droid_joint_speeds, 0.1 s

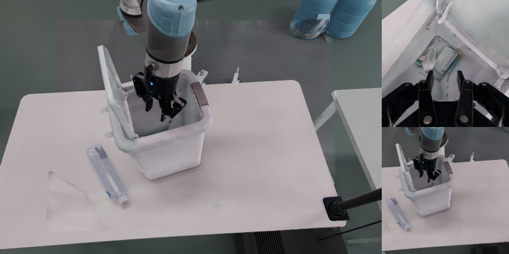R joints 134 -99 -83 -87 77 53, 533 251 315, 16 -16 -97, -15 -98 13, 44. Camera 795 474 858, -42 -20 -89, -42 91 -1

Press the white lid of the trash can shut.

[-0.07, 0.35, 0.23, 0.14, -0.02, -0.17, 0.50]
